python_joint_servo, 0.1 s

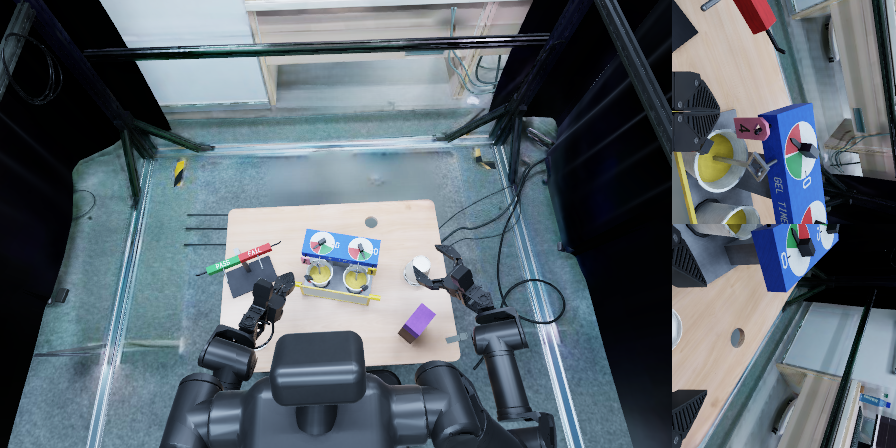R joints 30 -37 -18 -109 -19 7 39, 440 -332 178, 74 51 -45, 62 -77 16, 93. L joints 23 16 -11 -144 3 57 -7, 394 98 175, 74 -33 -58, -42 -91 -2, 0. Camera 9 -38 1379, 42 -1 -91, -5 -100 -1
right.servo_j([0.523, -0.644, -0.312, -1.907, -0.331, 0.116, 0.674])
right.gripper.move(0.093)
left.servo_j([0.400, 0.277, -0.192, -2.508, 0.051, 1.001, -0.127])
left.gripper.move(0.000)

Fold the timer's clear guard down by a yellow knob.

right.servo_j([0.516, -0.764, -0.341, -1.781, -0.411, 0.161, 0.862])
right.gripper.move(0.092)
left.servo_j([0.427, 0.289, -0.204, -2.469, 0.088, 0.944, -0.103])
